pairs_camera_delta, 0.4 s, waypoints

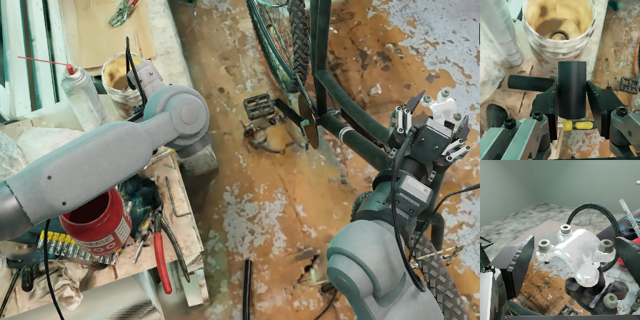R 313 -82 797, 54 -68 51, 83 52 -19, 74. L -177 -116 1044, -27 -15 95, 83 -54 15, 25. Camera 1063, 0 -46 -89

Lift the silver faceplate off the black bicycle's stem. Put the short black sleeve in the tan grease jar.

R: position x=-47 y=+12 z=-4 rotation rx=-0.8 ry=-1.0 rz=-13.1 grip=-24 | L: position x=-37 y=-51 z=+9 rotation rx=+4.7 ry=+0.2 rz=+15.5 grip=-16
